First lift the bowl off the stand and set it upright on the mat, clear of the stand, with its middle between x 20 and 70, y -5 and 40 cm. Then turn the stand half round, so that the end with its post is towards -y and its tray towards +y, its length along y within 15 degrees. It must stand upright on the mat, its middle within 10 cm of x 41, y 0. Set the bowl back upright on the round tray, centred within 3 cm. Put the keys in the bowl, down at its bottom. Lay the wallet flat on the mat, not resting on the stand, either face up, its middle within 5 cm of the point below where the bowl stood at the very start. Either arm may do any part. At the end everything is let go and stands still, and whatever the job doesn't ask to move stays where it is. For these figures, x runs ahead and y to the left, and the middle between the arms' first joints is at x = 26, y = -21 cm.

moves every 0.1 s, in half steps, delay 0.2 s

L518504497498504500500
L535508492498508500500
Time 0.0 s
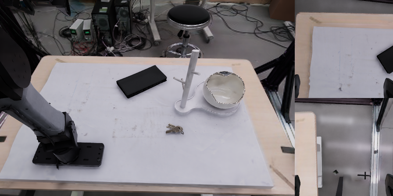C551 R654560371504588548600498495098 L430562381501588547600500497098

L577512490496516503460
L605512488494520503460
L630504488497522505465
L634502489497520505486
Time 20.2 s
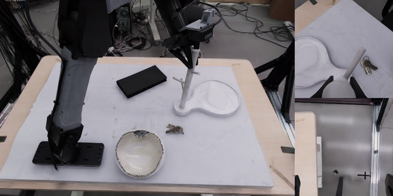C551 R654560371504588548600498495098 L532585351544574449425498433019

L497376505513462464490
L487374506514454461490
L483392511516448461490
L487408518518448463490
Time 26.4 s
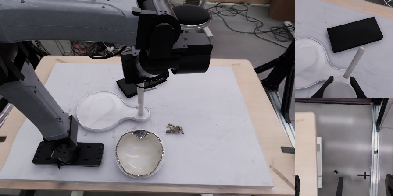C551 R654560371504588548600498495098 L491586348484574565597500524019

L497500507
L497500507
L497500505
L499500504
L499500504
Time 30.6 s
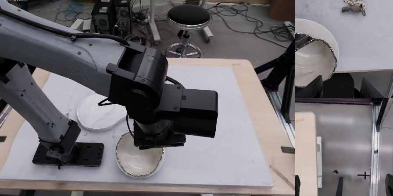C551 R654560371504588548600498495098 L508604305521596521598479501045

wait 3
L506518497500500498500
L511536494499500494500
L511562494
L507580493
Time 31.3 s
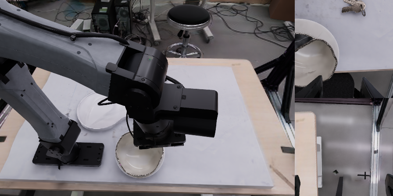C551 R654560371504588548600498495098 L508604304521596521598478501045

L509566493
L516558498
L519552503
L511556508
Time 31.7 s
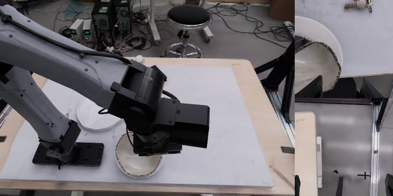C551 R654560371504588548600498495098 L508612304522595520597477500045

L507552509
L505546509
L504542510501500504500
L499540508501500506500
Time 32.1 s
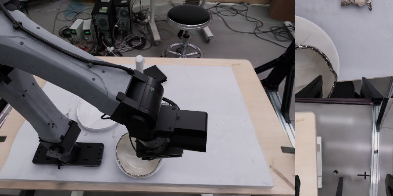C551 R654560371504588548600498495098 L509617304524595520597475500045

L495542509501498508500
L491542509502498510500
L489540508501498508500
L489534508501498508500
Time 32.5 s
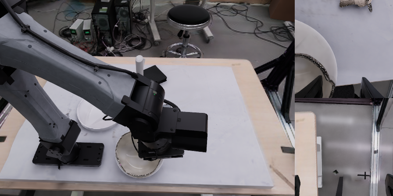C551 R654560371504588548600498495098 L510620305524595520597476499045

L491530505501498506500
L493526505
L493526505501498506500
L491526505501498506500
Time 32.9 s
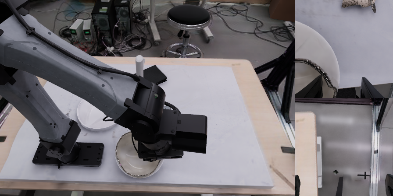C551 R654560371504588548600498495098 L510621305523595520597476500045

L491526505501498506500
L491522505
L496512503
hold
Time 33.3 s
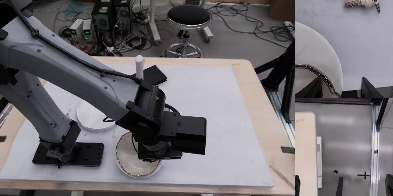C551 R654560371504588548600498495098 L509624306521595521598478500045

hold
hold
hold
hold
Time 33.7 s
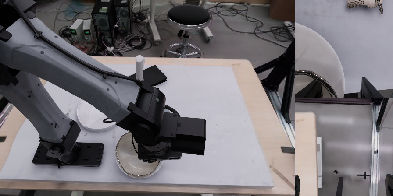C551 R654560371504588548600498495098 L509624306521595521598478500045

L498500500500500502460
L498500500500500502460
L498500500500500502476
L500498500500500500493
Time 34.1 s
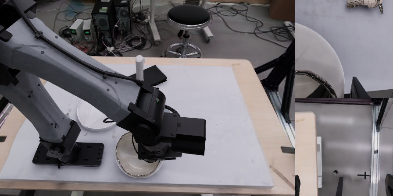C551 R654560371504588548600498495098 L509625306521595521598479500016

L500498500500500500494
L500498500500500500494
L492478503501502504494
L485460508503504508494
L474424514511512508494
L471388519517520505494
L453360536524526500494
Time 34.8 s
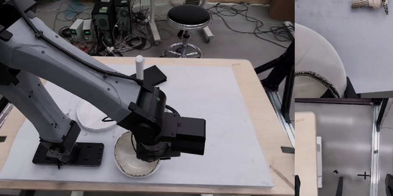C551 R654560371504588548600498495098 L507624306517596521598482500007

L432348557532530499494
L408358575534532499494
L396372583535534501494
L398394589528536500494
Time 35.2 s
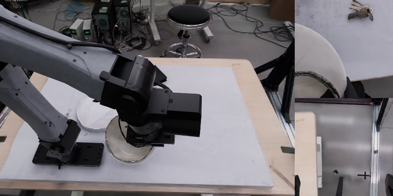C551 R654560371504588548600498495098 L502607309521595524598481489007

L407412589522538499494
L426436582515540496494
L442456568509542495494
L460480555505546495494
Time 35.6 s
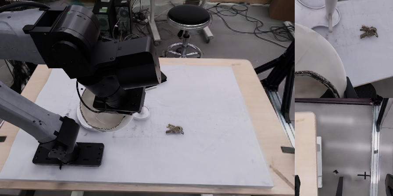C551 R654560371504588548600498495098 L487593323526592529595480477007

L473498549503550495494
L482526553504550497494
L491536560505552493494
L500566565505550493494
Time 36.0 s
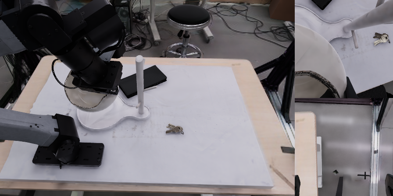C551 R654560371504588548600498495098 L476592333528593524593480469007

L507584568505548493494
L515588556509540493494
L522578547513532490494
L526552538519522489494
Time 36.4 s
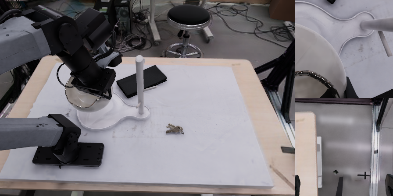C551 R654560371504588548600498495098 L469607340525596510590481461007

L526530536522514486494
L523514533520508487494
L520510527517504489494
L518500522513502490494
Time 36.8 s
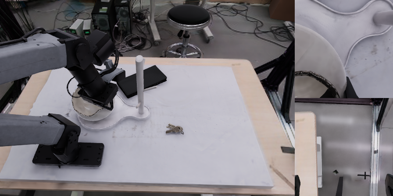C551 R654560371504588548600498495098 L469620340524597505586481453007

L515498520511502492494
L515500516509502493494
L514500514507502493494
L512500514507502493494
L512500514509502493494
L514500514509502493494
L512500514509502493494
L512500514507502493494
L512500514507502493494
L512500514507502493494
L512500512507502495494
L512500512507502495494
L512500512507502495494
L512500514507502495494
L512500514507502495494
L512500514507502495494
L510498511505502495531
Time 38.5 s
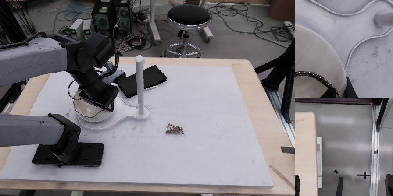C551 R654560371504588548600498495098 L469622341525597506586480453007

L507498507505502495531
L498480498502504498523
L490464487498506500500
L480436479496510503500
L476410473498514502500
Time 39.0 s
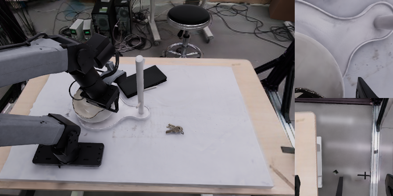C551 R654560371504588548600498495098 L469622341526596507585481452036

L478408451502520502524
L480420424503526504524
L495448404503528506513
L509466401503528506500
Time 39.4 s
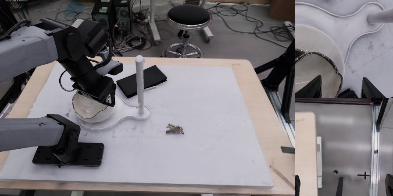C551 R654560371504588548600498495098 L467611339526596508583482446054

L531484412505528503500
L547494428507524503500
L578508443510530502500
L606518455512536500500
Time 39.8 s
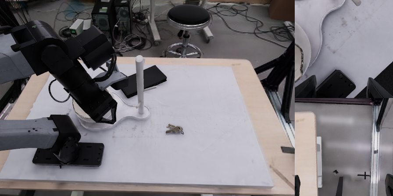C551 R654560371504588548600498495098 L472607322529596503565483426060

L626530480513540504500
L637532499512544502500
L643524524512546500500
L652512537514554496500
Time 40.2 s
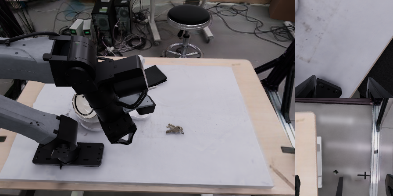C551 R654560371504588548600498495098 L485613312520598498545489411060

L651506549514558496500
L642510557512560498500
L623514562512560502500
L609514564513558504500
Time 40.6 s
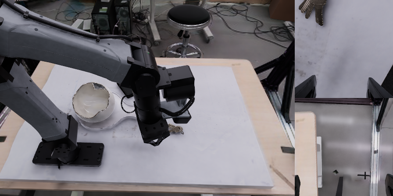C551 R654560371504588548600498495098 L506621317512599497523494403060

L581508554510544502500
L560504545508532501500
L529496528506520501500
L517488518506512501500
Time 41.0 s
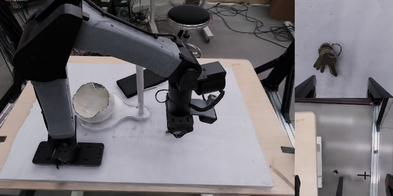C551 R654560371504588548600498495098 L523626325509600497499497400060

L509486509504506499500
L507486507
L505488505
L505488505
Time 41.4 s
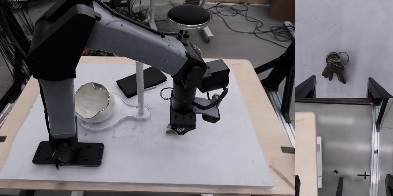C551 R654560371504588548600498495098 L525626327509600498493499400060

L503490506
L499496504
L496500503
L496502501
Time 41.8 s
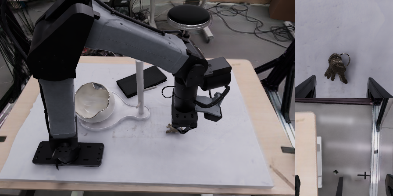C551 R654560371504588548600498495098 L527624328510599499492500400060

hold
hold
hold
hold
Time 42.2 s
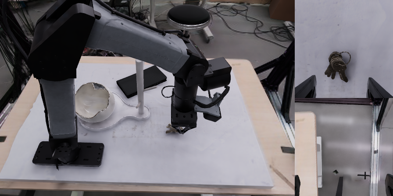C551 R654560371504588548600498495098 L526625328509600499492500400060

L505516507502494498500
L510532515503490495500
L510532513501490496500
L505542509501492496500
L501544504500494498500
L498546502
L498542502
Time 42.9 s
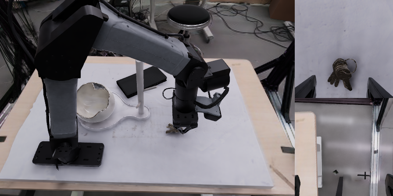C551 R654560371504588548600498495098 L527628330510599500495501400060

L498536500
L496530499500496500500
L493530497
L490530498498496502500
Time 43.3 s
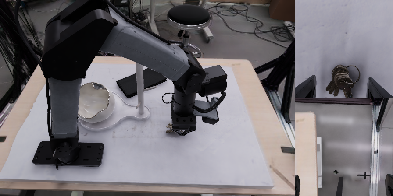C551 R654560371504588548600498495098 L527633330510599500496501400060

L487532496
L489526496499498504500
L489520496
L491514497
